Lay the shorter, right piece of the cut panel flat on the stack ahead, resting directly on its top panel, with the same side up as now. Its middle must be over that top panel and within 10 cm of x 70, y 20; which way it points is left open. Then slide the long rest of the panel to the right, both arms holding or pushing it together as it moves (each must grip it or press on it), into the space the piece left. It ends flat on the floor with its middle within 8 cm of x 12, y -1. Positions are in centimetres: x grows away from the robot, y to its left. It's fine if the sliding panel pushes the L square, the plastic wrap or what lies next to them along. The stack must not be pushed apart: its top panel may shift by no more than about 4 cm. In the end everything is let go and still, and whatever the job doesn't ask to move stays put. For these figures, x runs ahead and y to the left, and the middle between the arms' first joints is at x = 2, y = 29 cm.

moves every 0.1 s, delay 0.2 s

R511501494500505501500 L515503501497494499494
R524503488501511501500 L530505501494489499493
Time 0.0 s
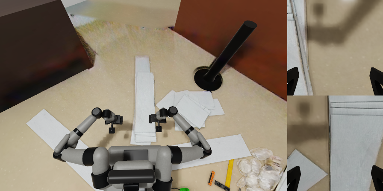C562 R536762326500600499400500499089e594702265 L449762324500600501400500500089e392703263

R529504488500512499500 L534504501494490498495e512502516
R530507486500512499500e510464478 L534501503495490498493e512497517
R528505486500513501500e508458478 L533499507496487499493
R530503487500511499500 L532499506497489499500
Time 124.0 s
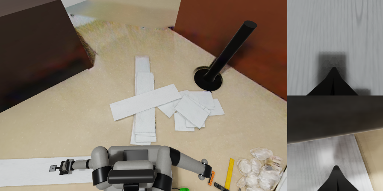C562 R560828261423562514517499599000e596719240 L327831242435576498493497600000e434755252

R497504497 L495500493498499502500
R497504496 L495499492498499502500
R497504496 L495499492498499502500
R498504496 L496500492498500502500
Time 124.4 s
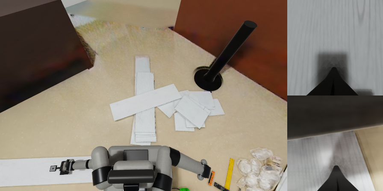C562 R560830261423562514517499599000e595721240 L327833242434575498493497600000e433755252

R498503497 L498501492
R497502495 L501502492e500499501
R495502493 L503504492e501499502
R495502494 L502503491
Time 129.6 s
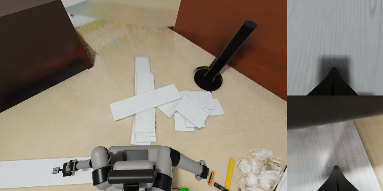C562 R562832261422561514518501598000e594724239 L333833237433574490485500599000e439755255

R520503512500504496500 L527511508502496494500e511494517
R521502512500504496500 L528511507502495494500e510492518
R520503512500504496500 L526510510502496495500
R520503512500503496500 L526510511502496495500
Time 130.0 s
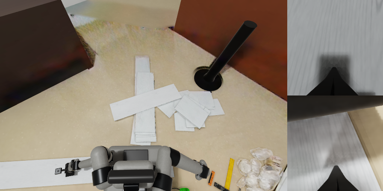C562 R566832264423562516521501598000e594724240 L339833236436575486479500598000e442754258

R520502512500503496500 L527510509502496494500
R519502512500504496500 L527510509503496494500
R518502511499504497500 L527510508503496495500
R518502511499504497500 L527510508502495495500
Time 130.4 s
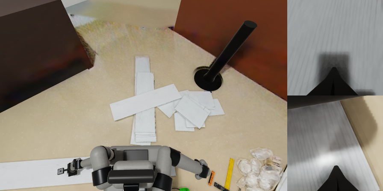C562 R570832267425563518523500597000e594724240 L344833236438577483473500596000e446753262

R518502511500503496500 L527510508502495494500e508491515
R517502510500503497500 L527510508503496494500e506490516
R517502510500504497500 L526510510503497494500
R517502511500504497500 L526510510503497494500
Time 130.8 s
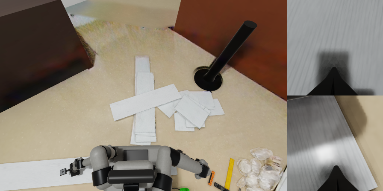C562 R574832269426565519525501597000e594724241 L350833235441578480467500594000e448751265

R517502510500504497500 L526510510503496494500
R517502510499504497500 L527510510503496494500
R500500500500500500500 L500500500500500500500
R500500500500500500500 L500500500500500500500
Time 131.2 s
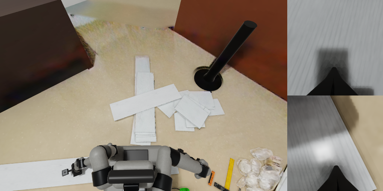C562 R576832271427565520527501596000e594724241 L355833235444580478463500593000e450749268

R500502497 L496501500
L495501501
R502500499 L497500502
R503500499 L490500502
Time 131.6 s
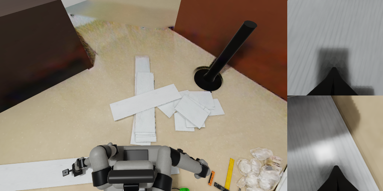C562 R575832271426565520527501596000e593725241 L356833234445580477462501593000e450749269

R504500500 L485500504
R501500497 L489500506
R501500497 L482500508
R502500498 L479500508
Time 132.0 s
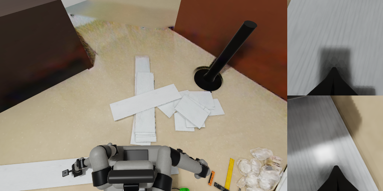C562 R574832271426564520527501596000e593724241 L356833233446580475462503592000e450749268

R504500499 L474503513504501501500
R505500499 L476499513504502502500
R506500499 L474499514504501502500
R506500499 L471506522507502501500
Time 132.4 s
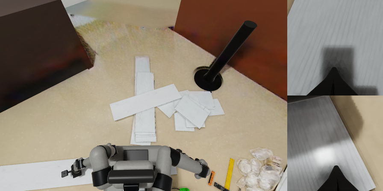C562 R572832271426564520527501596000e593724241 L355832230447580472460506592000e448749268

R506500499 L472499520507503502500e482500496
R506500499 L473506528509503502500e480500496
R505500499 L466501532510504504500e479499497
R503500500 L463502536512505504500e478499497
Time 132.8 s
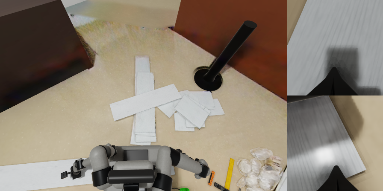C562 R573832270426564520527501596000e594724241 L356832227449580468459510590000e447749267

L461501541513506505500e478499498
R496498502 L467499538512506505500
R496498502 L496500519504502501500
R496499502 L497498513
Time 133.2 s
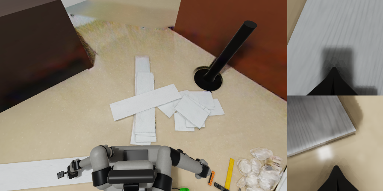C562 R575832270428566520528502596000e594724241 L348833229446580473460504592000e442750265

R497499501 L497498512
R498499501 L497498512
R499491501 L498491510
R499484501 L498483508
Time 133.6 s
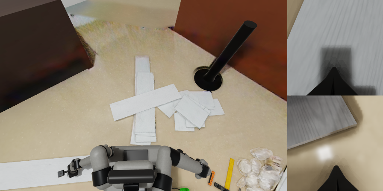C562 R575832270427566520528501596000e594723241 L348833232446580475462503592000e442749266

R502487501 L496485506
R507495503 L492488499
R503499502 L493492497
R500500502 L493492497
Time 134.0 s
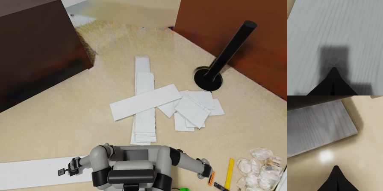C562 R574828269426565520527502596000e595720241 L349831235447582478462501593000e444749267

L493492497
L492492497
L494494499
L496496500
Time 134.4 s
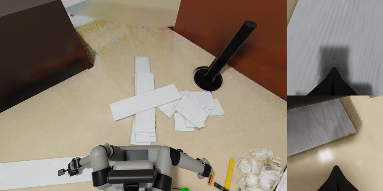C562 R574828270427565520527501596000e595719241 L349830235446581477462501593000e444749267

L496497499
L497498499
L498498499
hold
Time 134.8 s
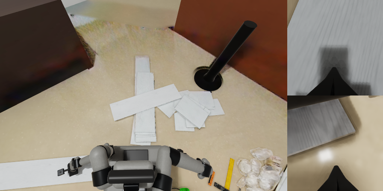C562 R574828270427565520527501596000e596719241 L348830235446581477462501593000e444748268

hold
R499488499
R497475498
R494479496501497500500
R493491497502496500500
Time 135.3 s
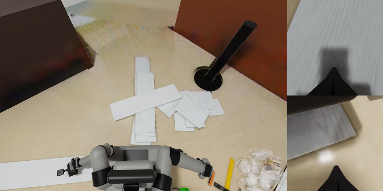C562 R572825269426564520528502596000e596717242 L348829235446581477462501593000e444748268

R488499494501496501500
R486500494500497501500
R489501493500497501500
R491500495
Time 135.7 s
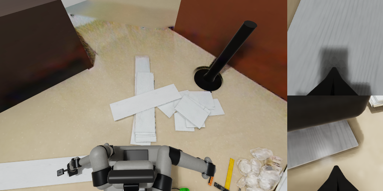C562 R570821268425564518524500597000e598711242 L348829235446581477462501593000e444748268

R493500496501498501500
R492499496
R493500495500497501500
R493500495
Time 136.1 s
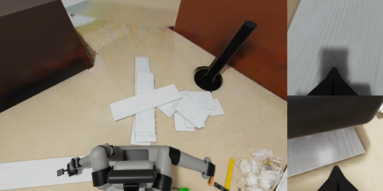C562 R566821267424563517522500598000e598711242 L348829235446581477462501593000e444748268

R496501496
R497500498
R499501498
R499500498
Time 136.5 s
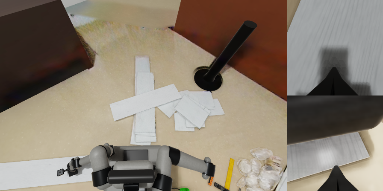C562 R565821266424563516520500598000e598711242 L348829235446581477462501593000e444748268

hold
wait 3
R487503491500498501500 L500501500500501500500
R475506483500497501500 L500502500500502500500
R474506483 L500502499
